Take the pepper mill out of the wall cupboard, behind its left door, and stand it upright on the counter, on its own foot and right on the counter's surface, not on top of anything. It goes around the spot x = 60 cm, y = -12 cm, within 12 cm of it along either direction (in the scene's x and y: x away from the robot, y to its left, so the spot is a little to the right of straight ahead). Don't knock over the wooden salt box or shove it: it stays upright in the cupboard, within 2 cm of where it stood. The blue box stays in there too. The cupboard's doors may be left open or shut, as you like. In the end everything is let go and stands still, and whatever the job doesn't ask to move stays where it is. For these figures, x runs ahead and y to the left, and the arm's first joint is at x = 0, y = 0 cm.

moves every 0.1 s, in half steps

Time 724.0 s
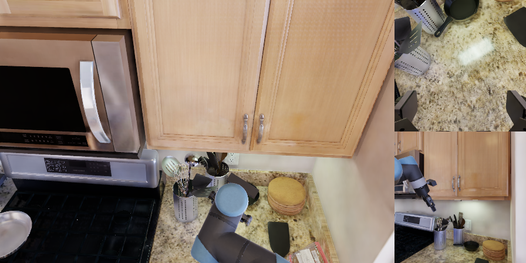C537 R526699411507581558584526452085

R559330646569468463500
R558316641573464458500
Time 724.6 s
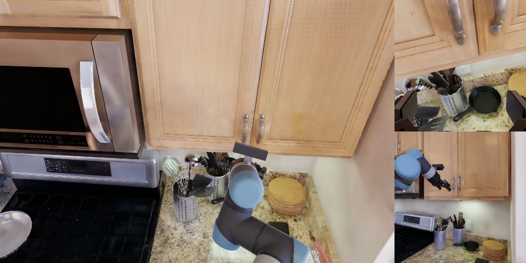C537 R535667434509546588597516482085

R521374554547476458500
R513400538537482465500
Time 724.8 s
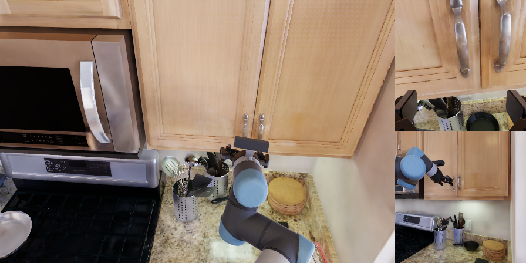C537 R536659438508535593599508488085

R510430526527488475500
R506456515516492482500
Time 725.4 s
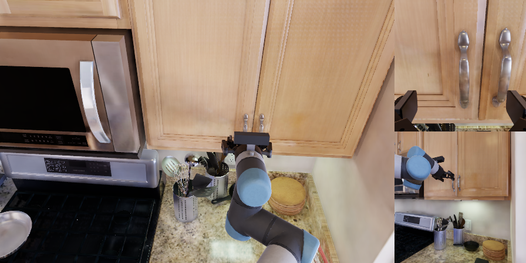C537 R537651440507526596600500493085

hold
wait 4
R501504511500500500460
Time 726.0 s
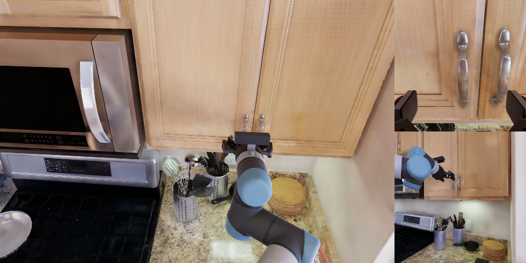C537 R537651440507526596600500493085

R503508522500500500460
R504510534500500500460
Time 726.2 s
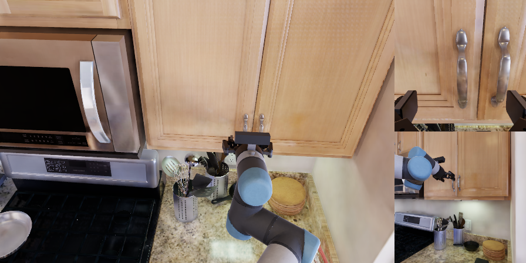C537 R538652441507526596600500493078

R504512541
R504514544500500500460
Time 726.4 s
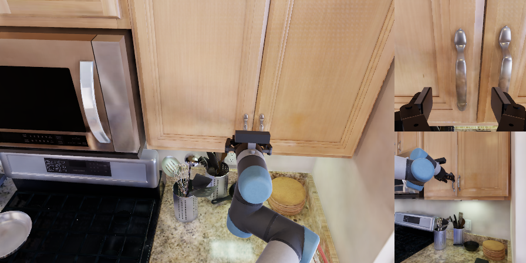C537 R538653444507526596600500493051

R503514542500500500473
R501512544500500500484
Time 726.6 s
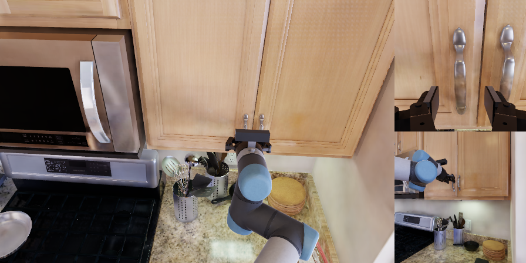C537 R538654446507527596600500493045

R501512544500500500484
R500510543
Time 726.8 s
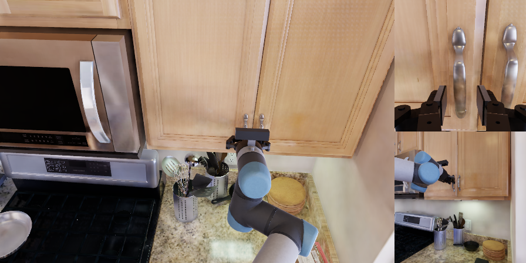C537 R539655449507527596600500493030

R499508534503500500495
R499506527
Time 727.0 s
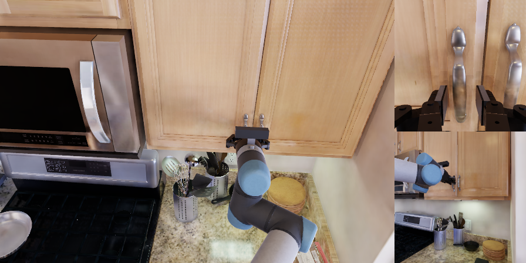C537 R539655451507527596600500493029

R497502518503500500489
R497500510500500500489
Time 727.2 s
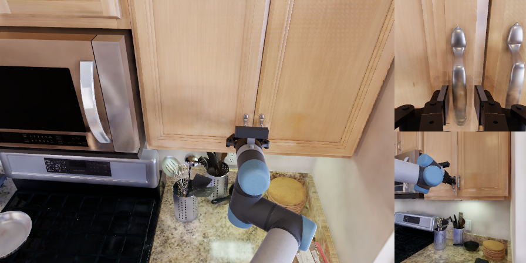C537 R539656452507526596600500493025

R496498505500500500485
R496498502500500500486
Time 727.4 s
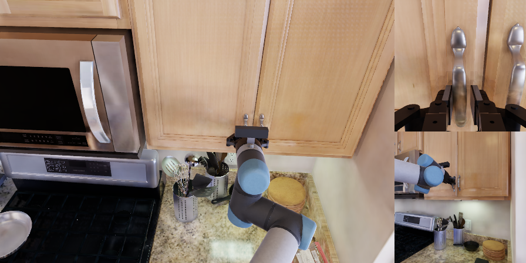C537 R539656453507526596600500493018

R497498500500500500481
R497498500500500500482
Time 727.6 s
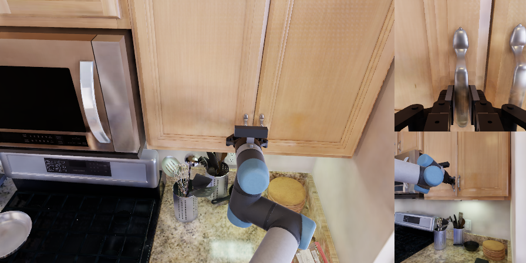C537 R539656453507526596600500493014

R493500482500502500486
R490500470500504500486
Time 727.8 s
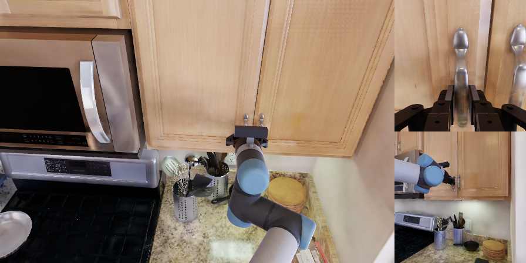C537 R539656452507526596600500493014

R488500460500504500486
R485500453500506500490
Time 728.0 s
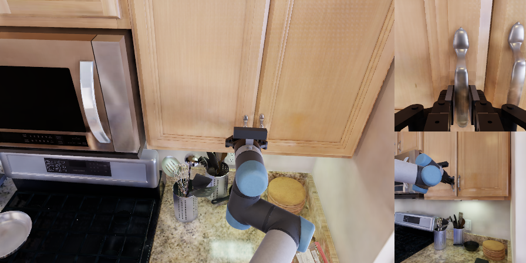C537 R538656450508526596600500492014

R484500449500506500490
R485500453
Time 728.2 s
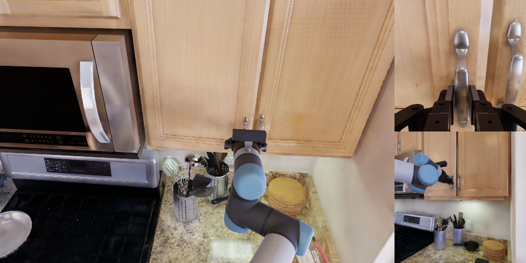C537 R537656448509526596600500490014

R484500455500506500490
R483500454
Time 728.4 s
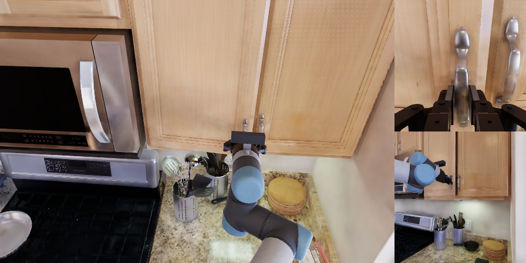C537 R537656445511526596599500489014

R481500453500506500490
R481500450502506501490
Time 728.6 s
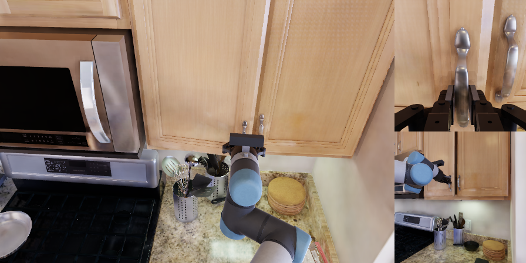C537 R536656443512526596599500488014

R479500448502506501490
R480500454502506501490
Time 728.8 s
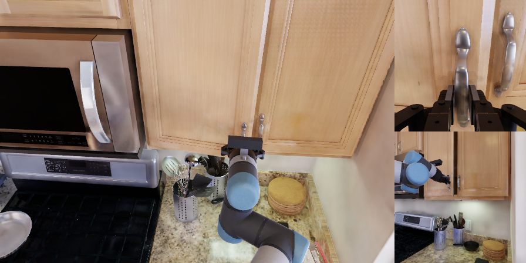C537 R535656440513526596599500486014

R480500454500506500490
R479500456500506500490
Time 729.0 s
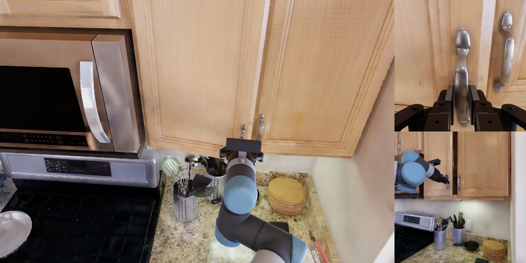C537 R534656437514526595599500485014

R477500454500506500490
R475500453500506500490
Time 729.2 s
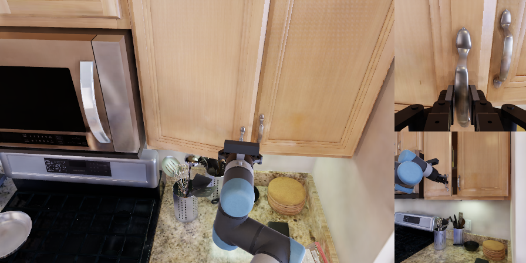C537 R533656435516526595599500484014

R474500452500508500490
R476500456500506500490
